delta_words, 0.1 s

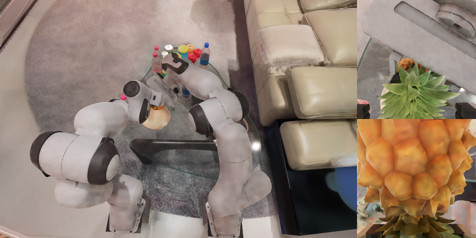R -133 954 688, -69 49 -54, 71 28 -65, 54. L -144 904 657, 14 88 46, 95 1 -30, 78. Camera 1175, 0 86 51, 100 0 0

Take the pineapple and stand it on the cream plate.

R right 0 close 40 L right 3 down 8 away 7 tipright 1 open 1
